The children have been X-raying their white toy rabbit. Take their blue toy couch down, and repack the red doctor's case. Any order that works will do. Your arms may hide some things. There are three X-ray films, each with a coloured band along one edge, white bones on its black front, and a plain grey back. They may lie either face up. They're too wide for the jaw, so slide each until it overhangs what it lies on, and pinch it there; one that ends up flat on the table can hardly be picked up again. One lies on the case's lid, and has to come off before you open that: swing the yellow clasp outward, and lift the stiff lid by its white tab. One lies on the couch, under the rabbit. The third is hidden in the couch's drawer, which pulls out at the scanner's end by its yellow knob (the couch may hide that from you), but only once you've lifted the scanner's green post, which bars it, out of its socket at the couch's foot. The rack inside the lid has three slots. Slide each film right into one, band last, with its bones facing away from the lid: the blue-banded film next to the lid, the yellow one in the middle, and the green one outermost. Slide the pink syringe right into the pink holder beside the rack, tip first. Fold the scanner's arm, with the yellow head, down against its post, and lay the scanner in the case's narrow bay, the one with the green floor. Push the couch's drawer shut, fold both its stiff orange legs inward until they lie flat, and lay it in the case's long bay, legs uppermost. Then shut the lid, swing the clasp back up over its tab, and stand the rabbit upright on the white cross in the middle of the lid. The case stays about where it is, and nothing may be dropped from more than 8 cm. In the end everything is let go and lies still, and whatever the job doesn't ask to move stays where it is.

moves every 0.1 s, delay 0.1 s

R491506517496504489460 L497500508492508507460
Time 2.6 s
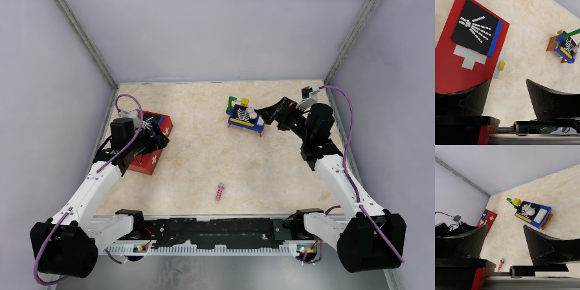C562 R542655368450518584570566528088 L438684354519564575593464508087

R483511535493508479460 L493499516484516515460
R478514549491512469460 L488496524479522522460
R479512554492514464460 L485493525479525525460
R489512552493517461460 L486497514479527525460
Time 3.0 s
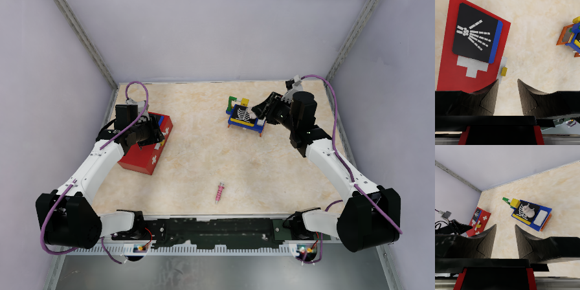C562 R534660377455533583580556521037 L437685361518577562597477501037

R495512550493518460472 L488498508479528525471
R498512545493518462493 L490509503481523521494
R501512539493517464500 L491519498484519517500
R505509527494514470500 L494516492489513511500
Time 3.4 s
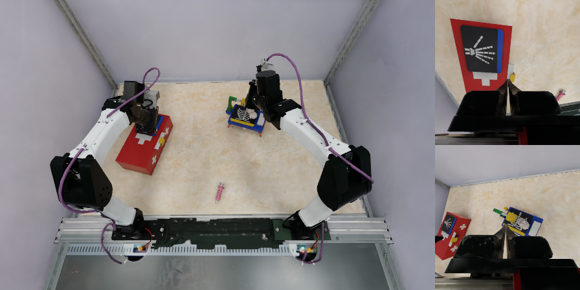C562 R526664393480551584596527507000 L434686367512590543598495483000

R508504519496511476500 L496505494495509506500
R511499508498508483500 L499495499500505503500
R511493503500505489500 L500492502501504502500
R508490501501503493500 L501491502502502501500
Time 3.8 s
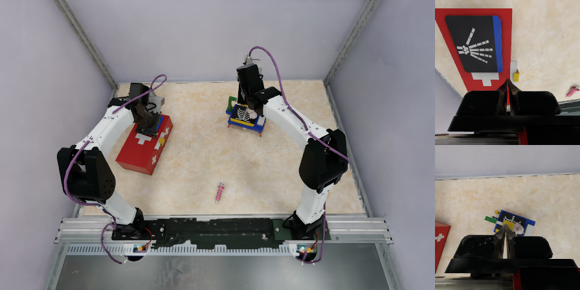C562 R526669399498558581600507498000 L432691365509594534597500476000

R504489502502502496500 L501491502503502499500
R502487503503501498500 L501491502503502499500
R501486503504501500500 L501491502503502499500
R501486503504501500500 L501491502503502499500
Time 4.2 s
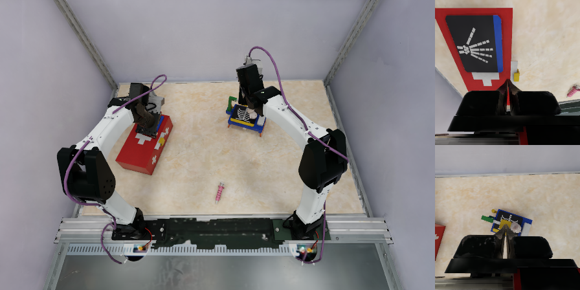C562 R527669398500559581600504497000 L432691365508594534597500476000

R501486503504501500500 L501491502503502499500
R501487503504501500500 L502491502503502499500
R501486503504501500500 L502491502503502499500
R501487503504501500500 L502491502503501499500
R501487503504501500500 L502491502503501499500
R501487503503501500500 L502491502
R501487503503501500500 L502492502
R501487503504501500500 L502491502
R501487503504501500500 L502491502
R501487503504501500500 L502492502
R501487503504501500500 L502492502
R501487503503501500500 L502492502
R501487503503500500500 L502492502
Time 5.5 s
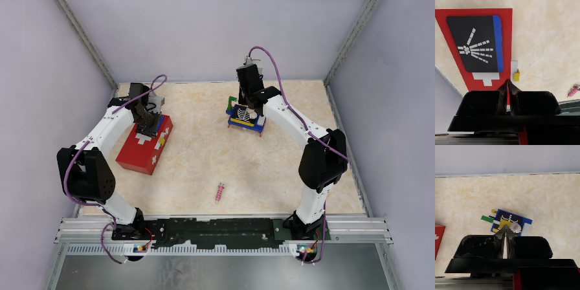C562 R527669398501559581600504496000 L432691365508594534597500475000

R500487503503500500500 L502492502
R500489502 L502492502
R500489502 L501494502
R500489502 L501497502
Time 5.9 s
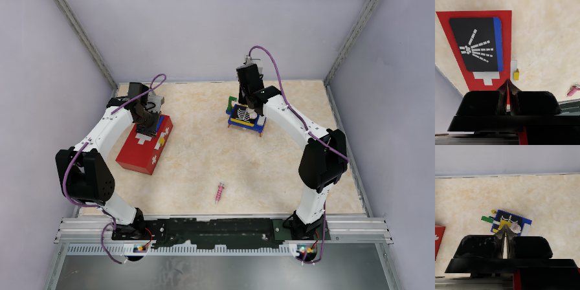C562 R527669399501558581600504496000 L432689365509593536597500475000

R500490502 L501498502
R501489502 L501498502
R500490502 L501498502
R500489502 L501498502
R500490502 L501498502
R500490502 L501498502
R500489502 L500498502
R500490502 L500499502
R500489502
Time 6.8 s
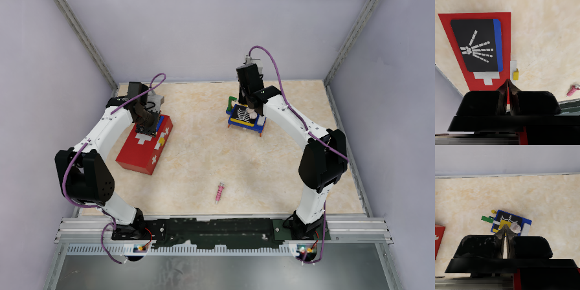C562 R527669399501558581600504497000 L432689365509593537597500475000

R500490502
R500490502
R500490502
R500489502
R500489502
R500490502
R501492501
R501493501
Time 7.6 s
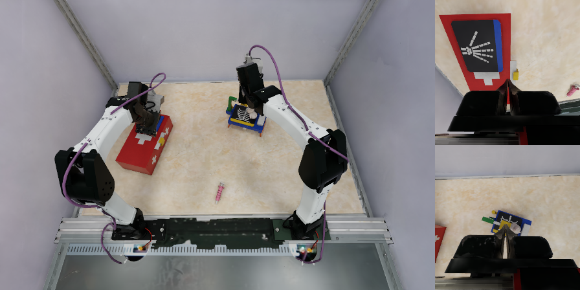C562 R527668399501558582600504497000 L432689366509593537597500475000

R500494500
R500494500
R500494500
R500504499 L500515499498500500500
R500515498500500500500 L500530497496500500500
R498522497499498501500 L501537497496500500500
R496528495498497501500 L501543494495500500500
R495527496498497502500 L501534495495500501500
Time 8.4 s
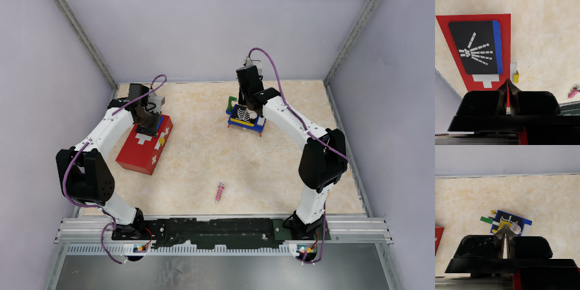C562 R527671399501558581600503496000 L433692366510592537597500475000

R495524498500497502500 L500523497497500500500
R493533499498497501500 L504517496497499501500
R491542499496497500500 L507518493497498502500
R488542500496498500500 L511518490496498502500
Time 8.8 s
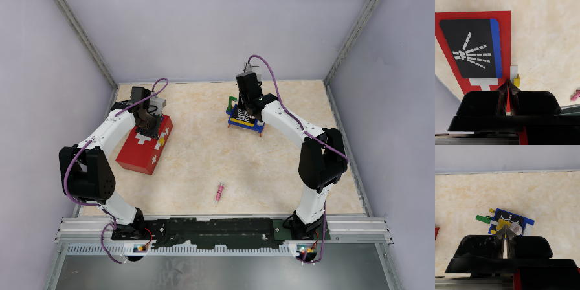C562 R527676399501557582600503496000 L433695367510592537597500474000

R486543500496500500500 L513518488495498503500
R480536503497500501500 L514513487496498502500
R477526506499500502500 L514509486498497501500
R476520507 L514509486498497500500
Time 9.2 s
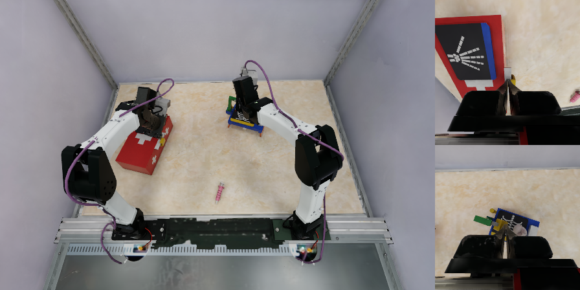C562 R525683400501558582600503497000 L437695366509592538596502473000

R475515509 L514509485497497500500
R480509508501500503500 L510509486497497500500
R485507505501500503500 L506509488497497500500
R495499492499500502500 L501512489497496501500
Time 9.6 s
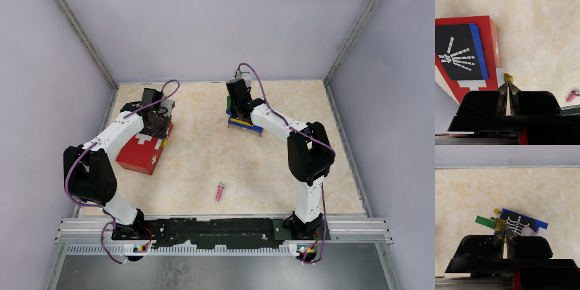C562 R520686401501558581600502497000 L441695365510592538596501472000

R501492481497500501500 L498516490497496501500
R502483475497500501500 L498524490496497502500
R504476470 L497531489494497502500
R506471470 L496528489494497503500
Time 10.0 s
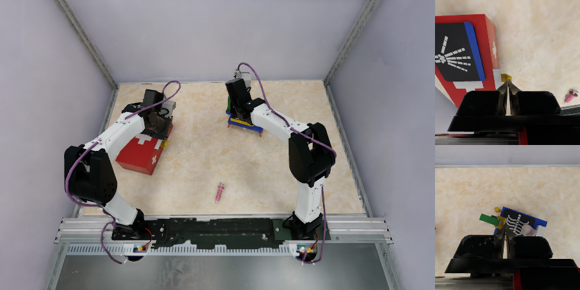C562 R520683399501559581600502498000 L443696365511592538596500473000

R508475470 L494525490494497503500
R508490476496502499500 L488515497496497504500
R506503482495502499500 L481508503498497504500
R503505491496501499500 L481489500498497504500
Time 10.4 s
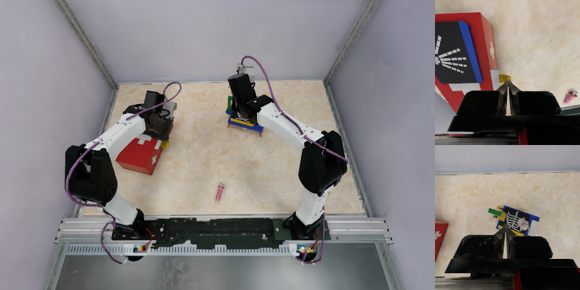C562 R521672394499556583600504498000 L443698365512592538596499473000

R501501497498500500500 L481470497498497504500
L472469505497498503500
L468478510494500502500
L454494518492500501500
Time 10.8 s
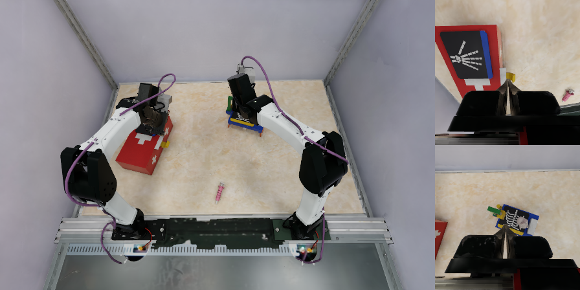C562 R521672393500557582600504498000 L439688369510591541597500475000

L447510524490501501500
L445520526490502501500
L447519527491503501500
L453514526494504500500
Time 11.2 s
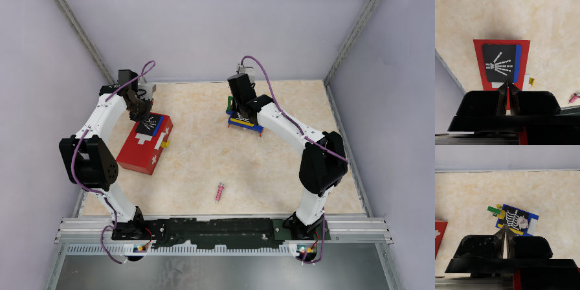C562 R521672393500558582600503498000 L422687380508592539597501478000

L458510525495504499500
L469511515495504499500
L478512508494503499500
L490513498493503499500
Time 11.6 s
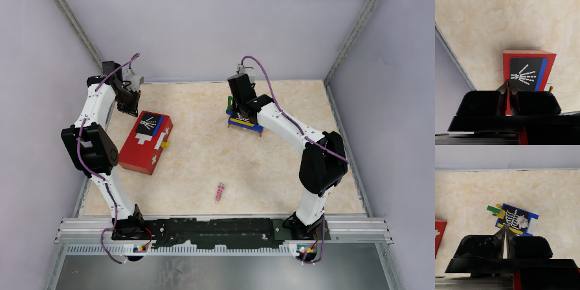C562 R521673393500558581600503498000 L408687391508591540597502476000

L497511494493502498500
L501506492495501498500
L502501492497501499500
L502502493
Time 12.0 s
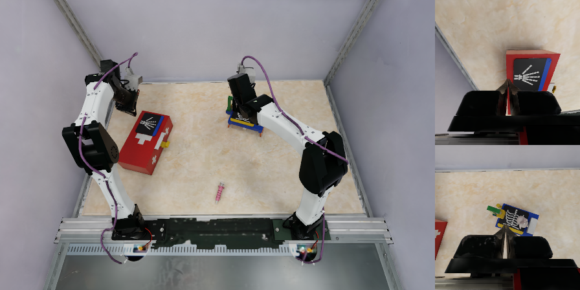C562 R521673393500558581600504498000 L407687391509592538597501474000

L501502493
L501502493
L501502493
L501502493
L502502493
L501502494
L501502495
L501502495
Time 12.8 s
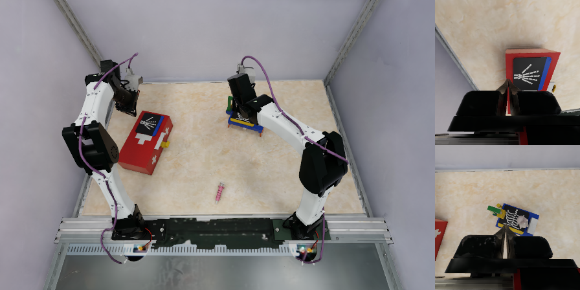C562 R521673393499558581600504498000 L407687391509592537597501474000

L501502496
L501502496
L501502496
L501501496
L501502496
L501502496
L501501496
L501501497
L501502496
L501501497
R485507494502487496540 L500510496
R470516488504474491540 L500520495
R460520483507464487540 L499527495499499499500
R452523480510458484518 L497526498
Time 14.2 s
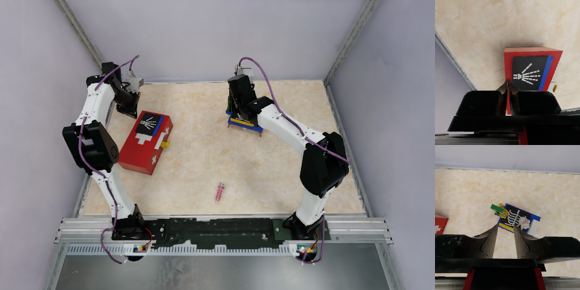C562 R518674391493557582600501508040 L408691389510593534596499474000

R451520483514457483514 L496513503504499500500
R452516485517457483507 L495504506505499500500
R453519486520458482500 L504504503503498501500
R453523486521458482500 L513504500502498502500
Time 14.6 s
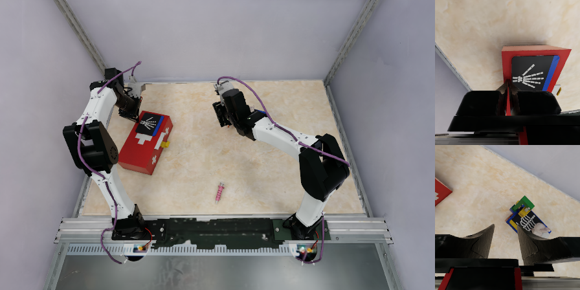C562 R506681385469553579588485545056 L408695388511593535596499474000

R453523485524459483500 L520504496
R453523484525460484500 L524504494
R454524484528461484500 L527504493
R454527483529462484500 L526504492
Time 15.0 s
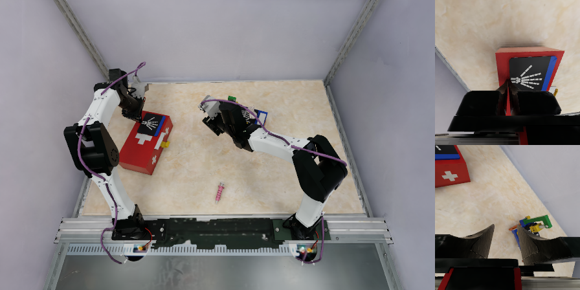C562 R494683381447543573563462568056 L412695388510593536596501473000

R455528481531463485500 L524504492500496500500
R456527480532464486500 L523504492500496500500
R457525479534465487500 L516504494500496500500
R457523478536466489500 L509504496500497501500
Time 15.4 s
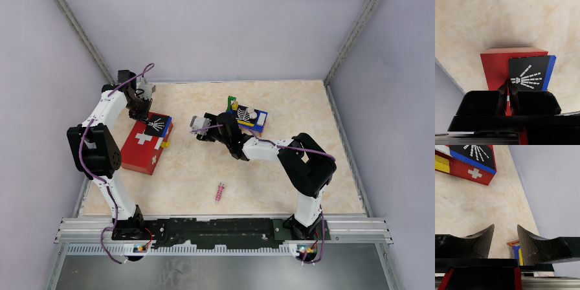C562 R483689377429533563533437570056 L419695386510593536596500473000

R458522477538467490500 L496484498501497502500
R460523475539468491500 L487465499502497503500
R459516476541470494500 L490454490510501508500
R457508478542472496500 L495449482519505514500
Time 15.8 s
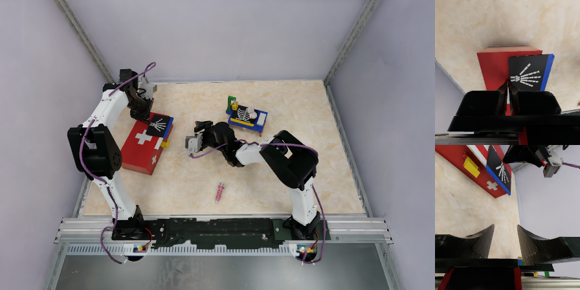C562 R471693374415521549508415551056 L420692386510592537596501473000

R458507479541474498500 L496453469526508520500
R457504481540476499500 L497453469532511524500
R460503487532481501500 L498455479536512525500
R463506492524485500500 L496457485537511525500
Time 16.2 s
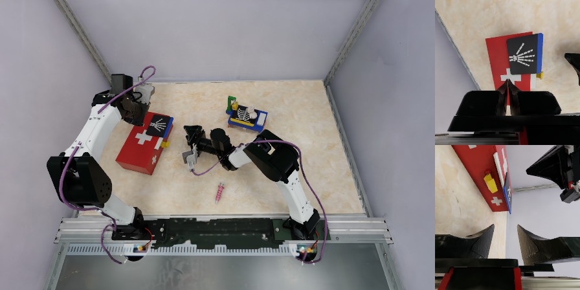C562 R460695371406509533497402519056 L421678373501584555592521466000

R470508494516490500500 L494461490535509524500
R477511494510492499500 L494463492533507522500
R488512495505496498500 L494469497527505518500
R495512497502499497500 L495475501522502514500
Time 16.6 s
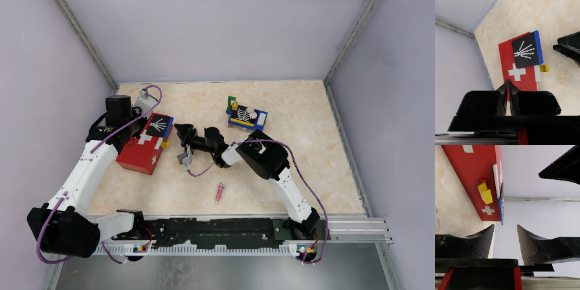C562 R452692372404502526499400502056 L421668364495563578580549465000

R498515496500500497500 L495484506514500510500
R498517496499500496500 L496492508509499506500
R498517495499500496500 L496497508505498504500
R498517495499499497500 L497500507504497502500
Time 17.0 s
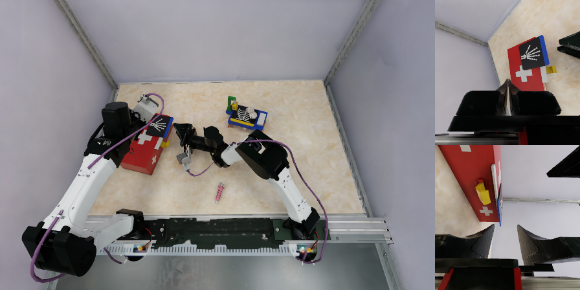C562 R451691372403501526499400500056 L421662363493552585574560470000

R498517495498499497500 L498500506503498501500
R498517495498499497500 L499499507502499500500
R498517495498499497500 L499499506
R498517495498499497500 L499499506
R498517495498499497500 L500499506
R498517495498500497500 L500499506
R498517495498500497500 L500499506
R498517496498500497500 L500499506
R498517495498499497500 L500499506
R499516496498499497500 L499499506
R499516496498499497500 L499499506
R499517496498500497500 L500499506
R499517496498500497500 L500499506
R499517496498500497500 L500499506
R499517496498499497500 L500499506
R499517496498499497500 L500499506
R499516496498499497500 L500499506
R499516496498500497500 L499499506
R499517496498500497500 L500499506
R499517496498500497500 L500499506
R499516496498499497500 L500499506
R499517496498499497500 L499499506
R499517496498499497500 L499499506
R499517496498500497500 L500499506
R499517496498500497500 L500499506
R499517496498500497500 L500499506
R499517496498499497500 L499499506
R499516496498499497500 L500499506
R499517496498499497500 L500499506
R499516496498500497500 L500499506
R489521499498496496500 L499499506
R479525502498493495500 L500499506
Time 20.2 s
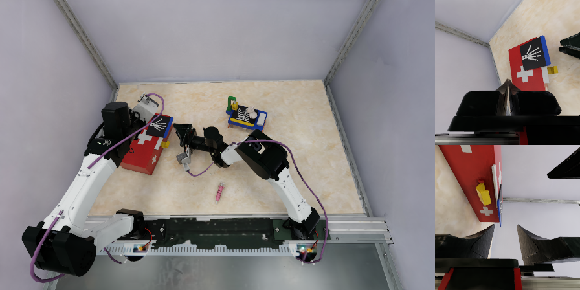C562 R451691372403501526499400500056 L420662364493551586574561470000

R473526505498493496500 L500499506
R473530505497494495500 L500499506
R476533503496495494500 L499499506
R476531502496496494500 L500499506
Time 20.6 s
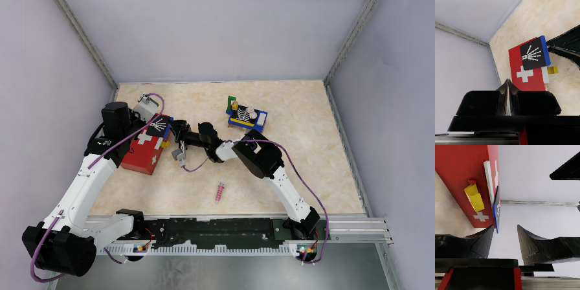C562 R444691376403499522500400498056 L420662364493551586574561470000

R482528498496497494500 L500499506
R489528494496497494500 L500499506
R496525495496499495500 L499498505
R501520499497500496500 L500498505
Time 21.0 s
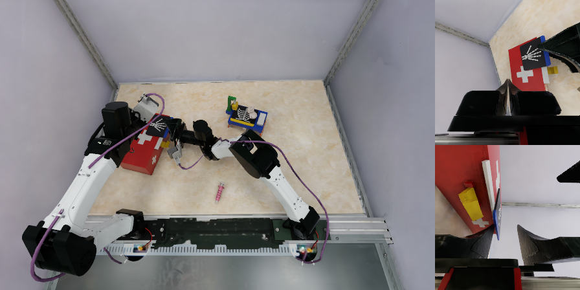C562 R440692378402501521499400499056 L420662364493551586574561470000

R501518499497501497500 L500498505
R501518498498500497500 L500498505
R500518498498500497500 L499498505
R500518498498500497500 L499498505
R500518498498500497500 L499498504
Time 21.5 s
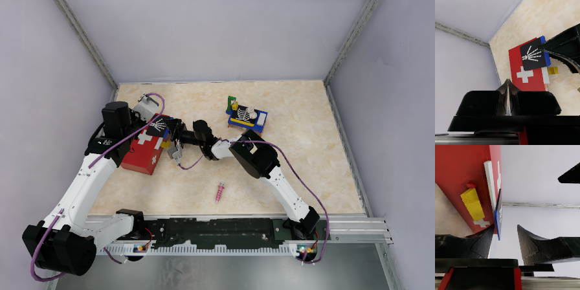C562 R440692378402501521498400499056 L420662364493551586574561470000

R500518498498500497500 L499498504
R500518498498500497500 L499498503
R500518498498500497500 L499498503
R500518498498500497500 L499498503
R500517498498500497500 L499498503
R500517498498500497500 L499499503
R500515498498500498500 L499498503
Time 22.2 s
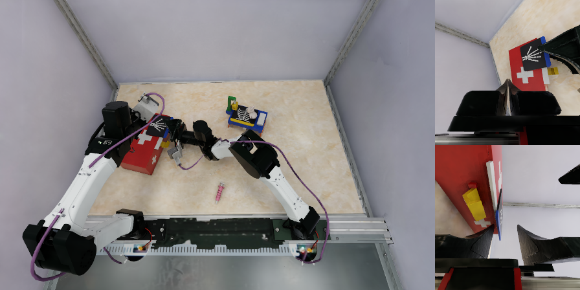C562 R440693378402502521498400500056 L420662365493551586574561470000

R500511498 L499499503
R500509498 L499499502
R500508498 L499499502
R500508498 L499499502
R500507498 L499499502
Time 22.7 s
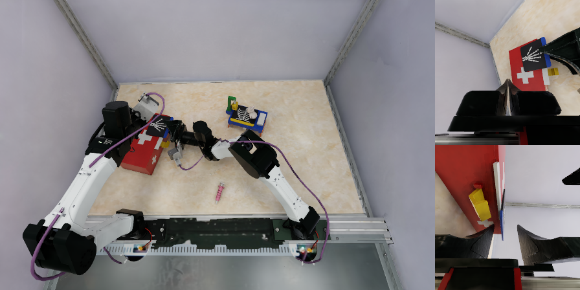C562 R440695378402503521497400501056 L420662365493550586574561470000

R500506498 L499499502
R500503498 L499499502
R500502499 L499499502
R501502499
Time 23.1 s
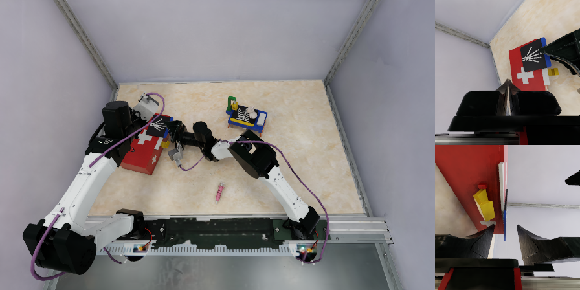C562 R440696378402504521496400501056 L421662365493550586574561470000

R501502499
R501502499
R501502499
R500502499
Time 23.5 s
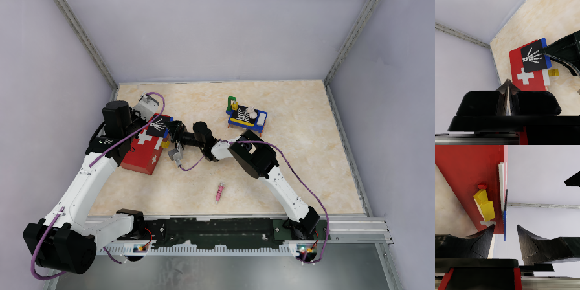C562 R440696378402504521496400501056 L420662365493550586574561471000

R500502499
R501502499
R501502499
R501502499
R502505497499500499460 L500503497498500500521
R503509496498500498460 L500505495497500500521
R503508496498500498460 L500505495497500500519
R501502498499500499482 L500505495497500500500
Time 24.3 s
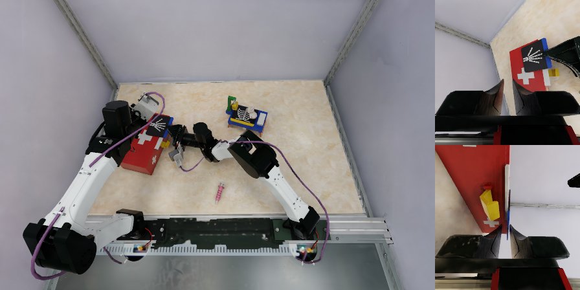C562 R440697377402505521496400502015 L420662365493550586574561471020

R501504498499500499488 L499505495497500500500
R501509498497500497500 L499505495497500500500
R510501499498500498500 L499505496497500500500
R519493499500499500500 L500504496
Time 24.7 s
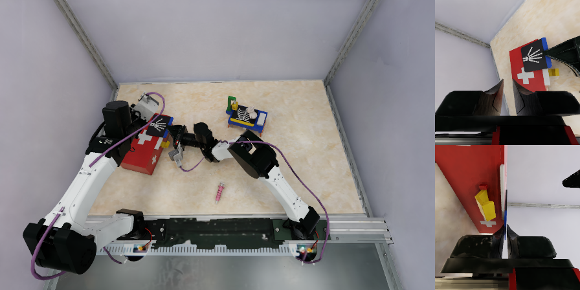C562 R440696377402502521498400500004 L420662365493550586574561471021

R526492497 L501504496
R529491498 L501504496
R532481497 L500504496
R536470497 L500504496
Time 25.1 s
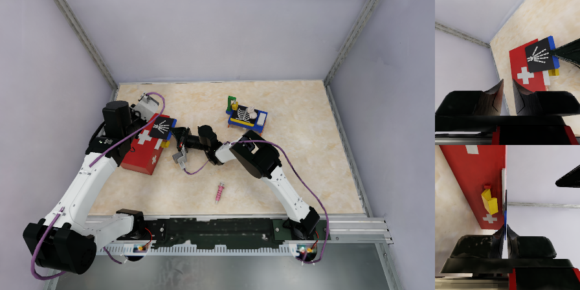C562 R445696374402502521498400499004 L420662365493550586574561471021

R538463497492500499497 L500504496
R537455498486502500497 L500504496
R528452504477505503497 L500504496
R521451508470508506497 L500504496
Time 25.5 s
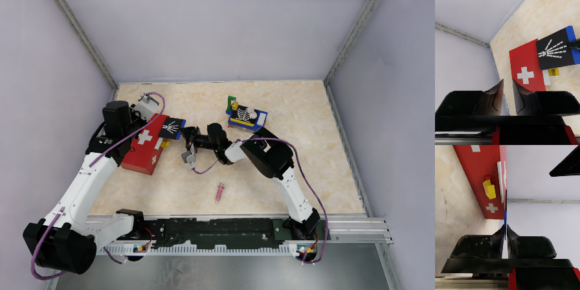C562 R456692373403508522494401509004 L420662365493550586574561471021

R512450513465510510497 L500504496
R509453516462512511497 L499504496
R507456517460513512497 L500504496
R506454517459514512497 L500504496
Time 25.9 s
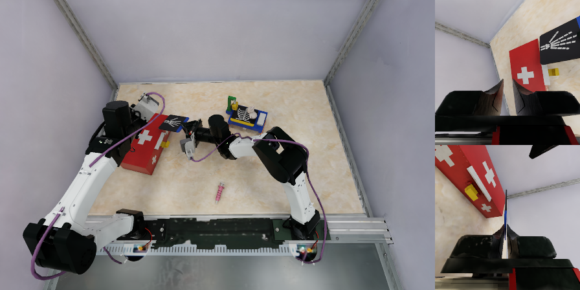C562 R458684374404511527501408540004 L420662365493550586574561471021

R508452514459514514497 L500504496
R508452513459515514497 L500504496
R509453512459516515497 L500504496
R509454511460516516497 L501504496
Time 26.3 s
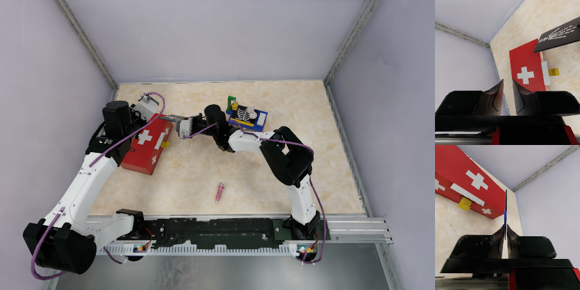C562 R458679377408517534514432572004 L420662365493550586574561471021

R510455510460517516497 L500504496
R511454510461517517497 L500504496
R512451510461518518497 L500504496
R513449511462519519497 L500504496
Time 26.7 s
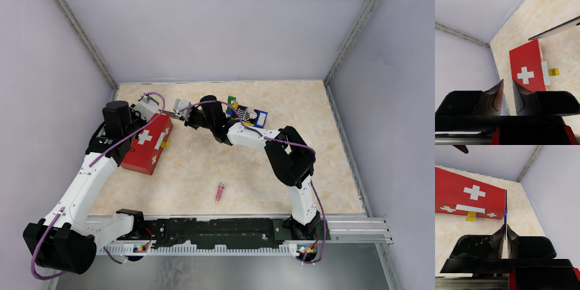C562 R458676379412524541532467589004 L420662365493550586574561471021

R514448511463520520497 L500504496
R514447510464521520497 L500504496
R512456511464522520497 L500504496
R510465511463523519497 L500504496
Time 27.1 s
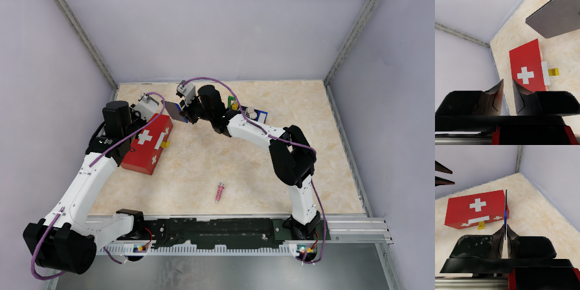C562 R460671381417530547550505586004 L420662365493550586574561471021

R511466512463523520497 L500504496
R511468512464524520497 L500504496
R511470513464525520497 L512511482497501513500
R511474513464526520497 L524518467496501526500
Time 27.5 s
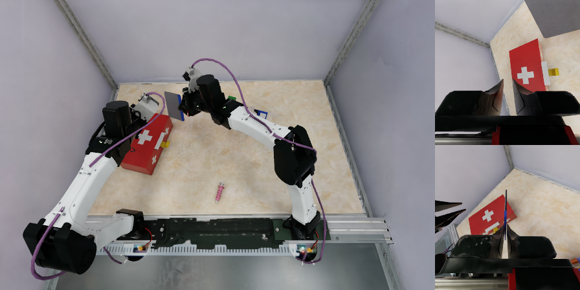C562 R460663383422534553563541566004 L420662365492550586573562471021

R510477513465526520497 L535532459497501536500
R511478513466527520497 L530540459499499542500
R512477514467527521497 L515545464505494542500
R512474514468528522497 L509545469510492540500
